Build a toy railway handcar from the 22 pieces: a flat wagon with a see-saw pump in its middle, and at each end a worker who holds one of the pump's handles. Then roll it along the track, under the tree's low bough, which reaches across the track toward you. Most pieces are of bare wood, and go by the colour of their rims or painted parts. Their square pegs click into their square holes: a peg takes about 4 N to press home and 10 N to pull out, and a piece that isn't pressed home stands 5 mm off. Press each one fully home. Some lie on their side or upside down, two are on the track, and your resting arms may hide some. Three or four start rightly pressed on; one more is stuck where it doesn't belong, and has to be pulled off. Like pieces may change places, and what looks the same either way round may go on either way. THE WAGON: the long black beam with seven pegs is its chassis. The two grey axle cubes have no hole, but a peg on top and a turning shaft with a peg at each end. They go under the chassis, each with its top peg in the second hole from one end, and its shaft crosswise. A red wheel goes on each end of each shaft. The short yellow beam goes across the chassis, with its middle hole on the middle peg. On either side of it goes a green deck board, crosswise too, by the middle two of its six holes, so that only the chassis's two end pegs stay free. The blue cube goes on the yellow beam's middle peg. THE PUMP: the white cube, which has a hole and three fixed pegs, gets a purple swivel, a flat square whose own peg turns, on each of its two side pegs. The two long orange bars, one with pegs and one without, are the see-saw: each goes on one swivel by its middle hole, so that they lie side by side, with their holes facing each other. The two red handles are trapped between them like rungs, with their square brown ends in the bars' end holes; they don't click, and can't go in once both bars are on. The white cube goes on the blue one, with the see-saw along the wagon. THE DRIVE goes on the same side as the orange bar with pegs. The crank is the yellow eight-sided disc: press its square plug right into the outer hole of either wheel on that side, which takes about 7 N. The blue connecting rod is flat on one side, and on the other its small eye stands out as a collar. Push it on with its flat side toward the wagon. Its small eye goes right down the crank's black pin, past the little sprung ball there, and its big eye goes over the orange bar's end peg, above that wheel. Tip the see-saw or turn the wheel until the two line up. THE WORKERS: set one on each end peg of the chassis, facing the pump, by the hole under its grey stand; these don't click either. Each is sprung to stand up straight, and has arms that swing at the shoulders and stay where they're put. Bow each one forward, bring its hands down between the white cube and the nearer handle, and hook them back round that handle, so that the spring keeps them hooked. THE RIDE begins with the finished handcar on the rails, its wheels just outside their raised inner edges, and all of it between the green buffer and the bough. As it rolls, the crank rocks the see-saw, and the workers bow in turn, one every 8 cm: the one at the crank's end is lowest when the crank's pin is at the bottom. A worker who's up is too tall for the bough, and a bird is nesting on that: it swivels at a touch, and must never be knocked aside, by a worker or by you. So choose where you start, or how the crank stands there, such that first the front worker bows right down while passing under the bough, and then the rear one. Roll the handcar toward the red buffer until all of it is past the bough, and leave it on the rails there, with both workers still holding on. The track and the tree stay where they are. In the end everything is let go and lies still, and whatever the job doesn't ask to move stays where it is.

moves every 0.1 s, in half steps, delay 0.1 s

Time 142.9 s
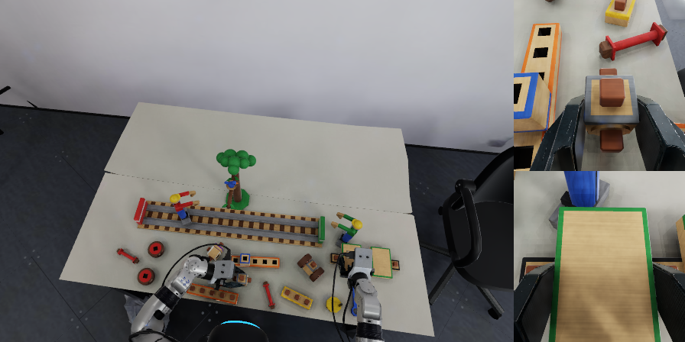C560 R580758321509567573599500488063e568723245 L492759302586549490489499401031e430731268

R496542480486502503490
R495548474482502504490
R495552470480502504490
R495552468480502504490
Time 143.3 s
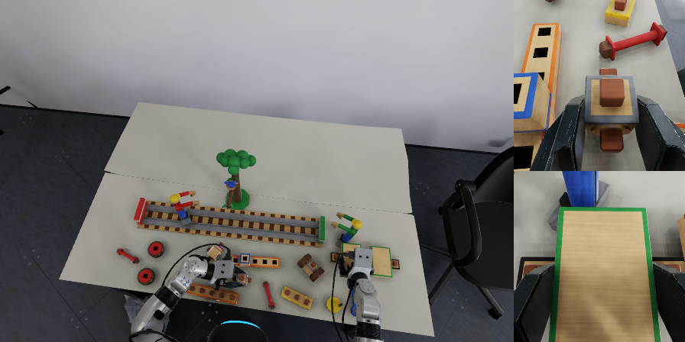C560 R580759321509567574599500488063e568724245 L492759302586549490489499401031e430731268

R493554467478502506490
R493554467478502506490
R492558463476502506490
R492564461476502506490
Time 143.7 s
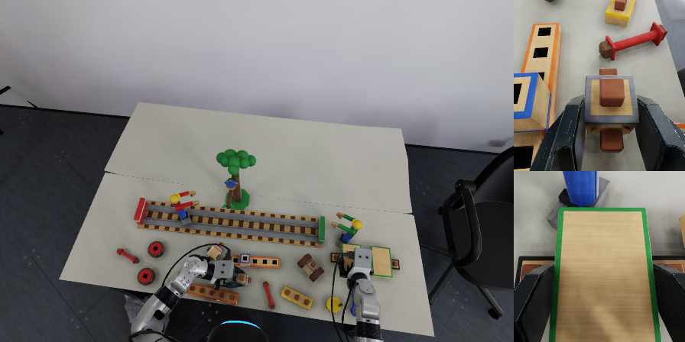C560 R580759321509567573599500488063e568724245 L492759302586549490489499401031e430731268

R492564461475502506490
R492562461476502506490
R492562461476502506490
R492562461476502506490
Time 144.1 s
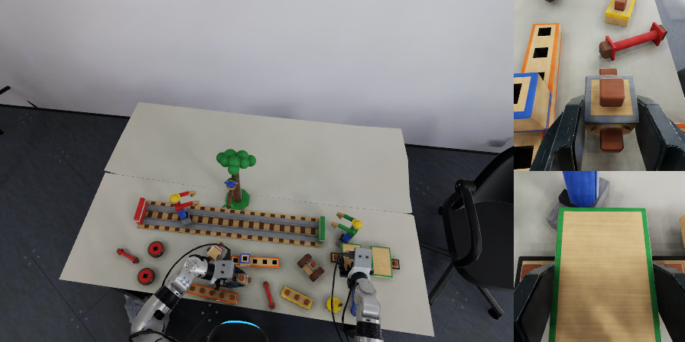C560 R580760321509567573599500488063e568724245 L492759302586549490489499401031e430731268

R492562461476502506490
R492562461476502506490
R492562459476502506490
R492562459476502506490
R492562461476502506490
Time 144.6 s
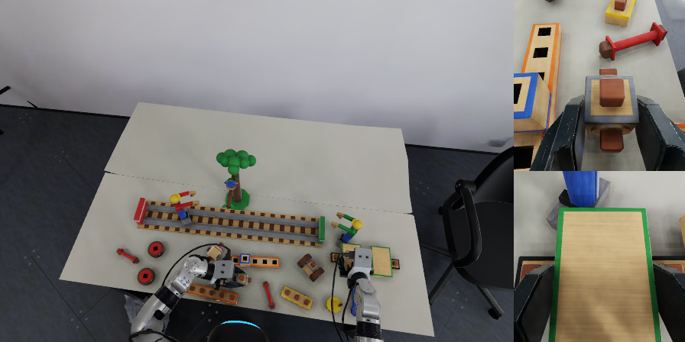C560 R580760322509567574599500488063e568724245 L492759302586549490489499401031e430731268

R492562461476502506490
R492562459475502506490
R492562459475504506490
R492562459475504506490
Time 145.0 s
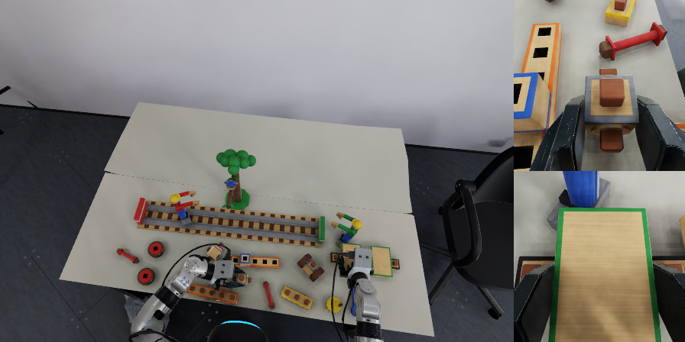C560 R580760322508567574599500488063e568724245 L492759302586549490489499401031e430731268

R492562459476502506490
R490562459476502506490
R490562461476502506490
R500500500500500500490
hold
R500506496
R501510494
R501510490494502501490 L498510500
R501510490494502499490 L498520500
R501508490494502501514 L498524500
R501510492494502501507 L500522498
R501508492494502501505 L500518496
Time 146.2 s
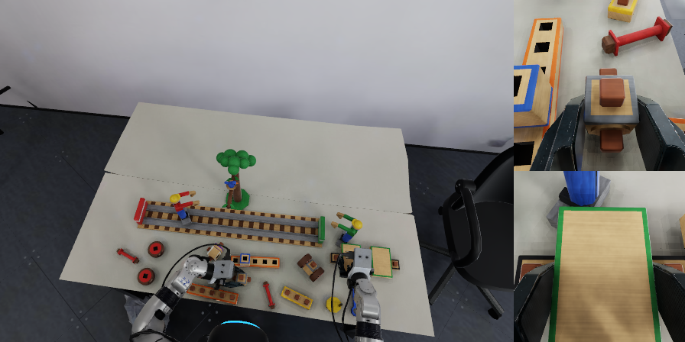C560 R580760321509568573599500488065e568724245 L492761303587549491489499401031e430731268

R501506494 L500514496
R500494482 L502512496
R499482468 L502510496
R496470462 L502508496
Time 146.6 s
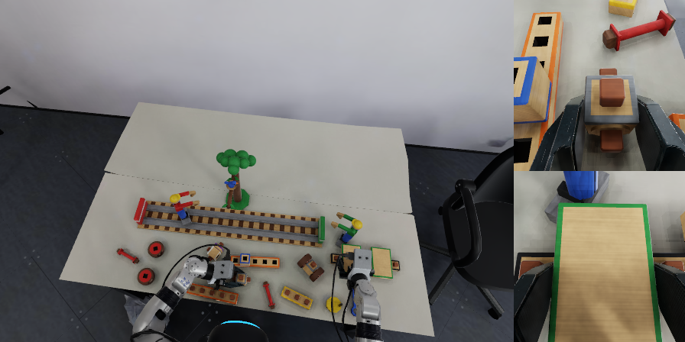C560 R580760318510570571599499487067e568723243 L492762303587549491490499401031e430732268

R495460468 L502506496
R495464486506500501500 L502506496498502500522
R496476496 L502504496498502500522
R498486504 L502504496498500500518
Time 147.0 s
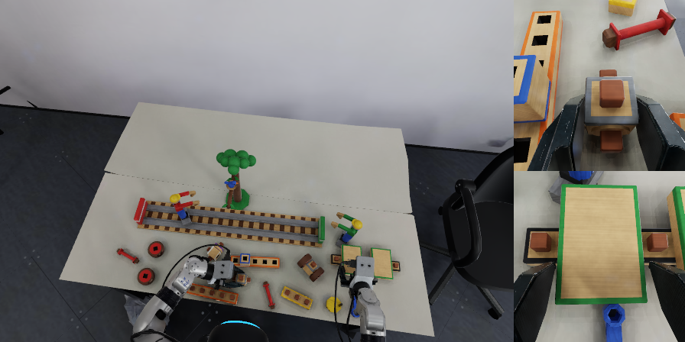C560 R579756313510570571599499487068e569722239 L492762303587549490489499401049e431732268

R500494502 L504504496
R500496502 L504502496
R500496502 L502502496
R500496502 L490496497
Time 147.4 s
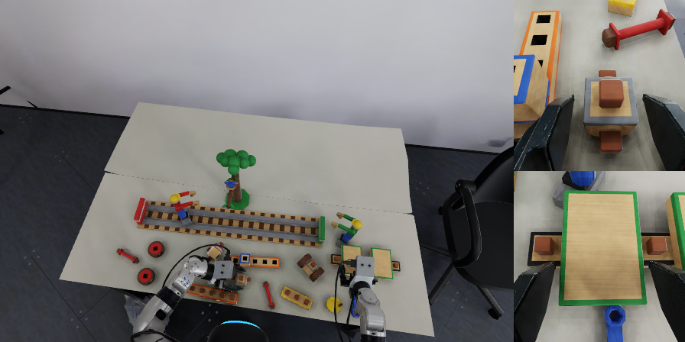C560 R579755313510570571599499487068e569722238 L492762303587549490489499401051e430732268

R500496502 L480492498
R500496502 L476486500
R500496502 L486488499
R502496502 L488490499
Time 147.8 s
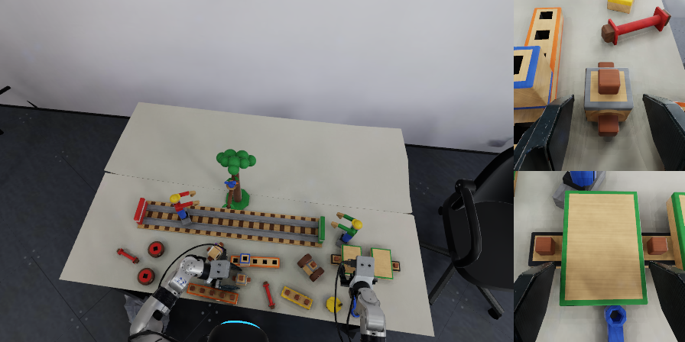C560 R579755313510570571599499487068e569722238 L489761303586550490490499401051e429731268

L488492499
L484492500
L486492499
L486492499
